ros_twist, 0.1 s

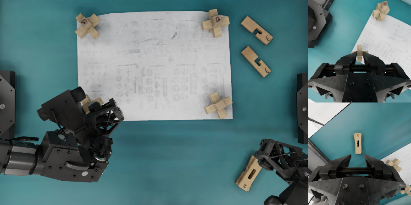R -142 -275 83, -23 14 -96, 55 84 0, 47. L -4 168 74, 49 28 -82, 50 -87 1, 18. Camera -4 6 698, 2 0 -100, 1 -100 0

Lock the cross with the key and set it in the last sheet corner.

right_twist: {linear: {x: 0.004, y: 0.001, z: -0.003}, angular: {x: -0.03, y: 0.01, z: 0.00}}
right_gripper: {position: 0.048}
left_twist: {linear: {x: -0.001, y: 0.000, z: -0.005}, angular: {x: 0.00, y: 0.00, z: 0.00}}
left_gripper: {position: 0.000}
